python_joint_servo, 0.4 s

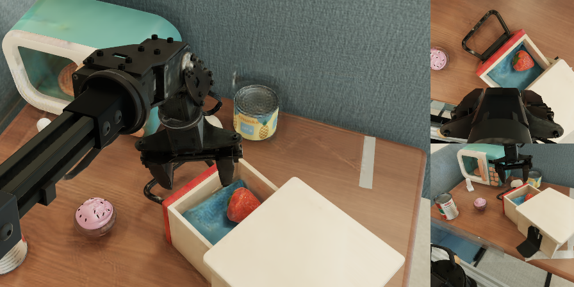R joints 0 -1 17 -3 66 -23, 302 -13 157, 8 -8 -99, 37 -92 10, 48. Camera 10 -153 596, 59 24 -77, 38 -93 0
arm.servo_j([0.004, -0.015, 0.298, -0.060, 1.150, -0.405])
arm.gripper.move(0.048)

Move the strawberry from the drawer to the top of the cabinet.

arm.servo_j([-0.052, 0.015, 0.315, -0.048, 1.068, -0.753])
